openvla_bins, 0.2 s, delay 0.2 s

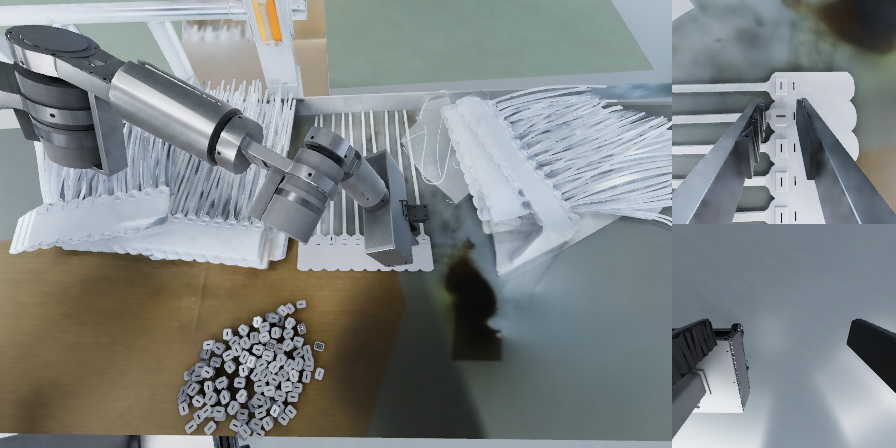R 47 677 180, 2 41 91, 33 86 -39, 96. L 144 21 570, 51 36 78, 0 91 -41, 22. Camera 556, -1 -42 -91

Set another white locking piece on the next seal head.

128 128 128 128 128 128 255 127 129 127 128 128 128 56
